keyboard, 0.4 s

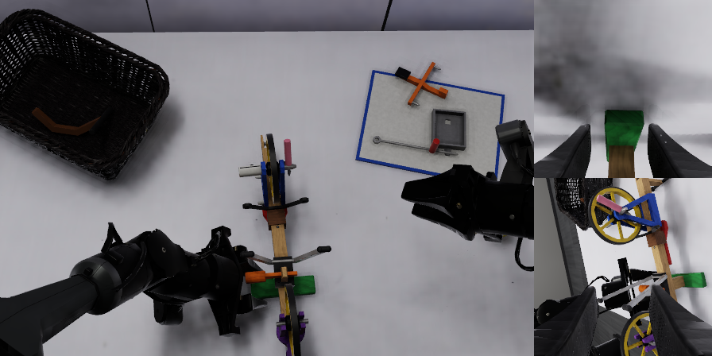R 177 706 284, -79 53 31, 50 85 -17, 34. L -18 906 229, 54 84 6, -11 0 99, 38. Camera 931, 0 92 40, 100 0 0

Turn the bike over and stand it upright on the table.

L> d5 f6 w1
